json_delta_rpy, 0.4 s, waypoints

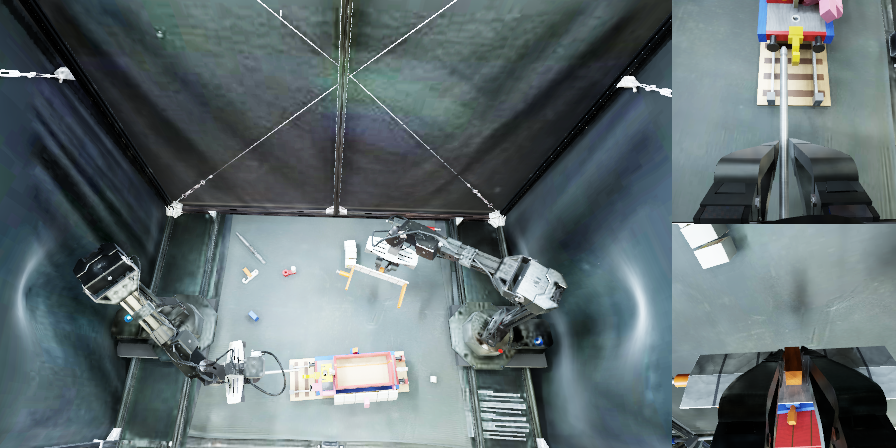R 166 -141 153, -12 17 -98, -30 -95 -12, 12. L -132 202 99, 4 -57 -82, -99 -10 2, 7. Camera -229 15 1235, 45 -1 -89, 2 -100 2

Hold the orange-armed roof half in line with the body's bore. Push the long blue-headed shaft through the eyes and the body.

{"right": {"position": {"x": -94.2, "y": 57.1, "z": -18.5}, "rotation": {"roll": -3.7, "pitch": 2.0, "yaw": 17.3}, "grip": 0.00}, "left": {"position": {"x": -0.8, "y": 1.1, "z": 2.0}, "rotation": {"roll": -0.5, "pitch": 0.1, "yaw": -0.8}, "grip": 0.00}}
